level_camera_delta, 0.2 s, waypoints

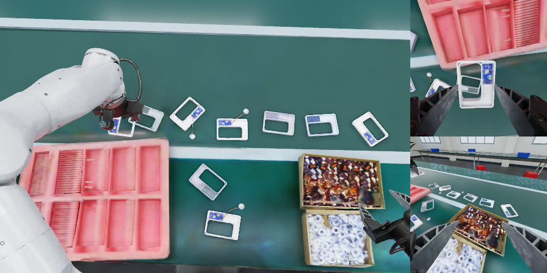R 408 888 144, -29 55 78, 94 -1 35, 82. L -226 956 386, 2 100 2, -99 1 14, 67. Camera 1084, 0 95 32, 100 0 0

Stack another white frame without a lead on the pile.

L534509503504495494489
